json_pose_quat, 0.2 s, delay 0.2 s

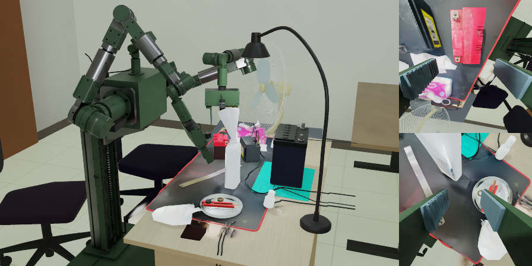R 409 -238 152, 39 22 -89, 57 -82 4, 47. L 334 177 154, 0 0 -100, -94 -34 0, 86. Camera 905 -1674 802, -32 88 -34, 94 34 0
{"right": {"position": [0.409, -0.238, 0.152], "rotation": [0.049, -0.927, -0.295, -0.226], "gripper": 0.047}, "left": {"position": [0.334, 0.177, 0.154], "rotation": [0.001, -0.818, 0.575, 0.001], "gripper": 0.086}}

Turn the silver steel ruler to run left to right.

{"right": {"gripper": 0.048}, "left": {"position": [0.317, 0.237, 0.213], "rotation": [0.003, -0.816, 0.578, 0.001]}}
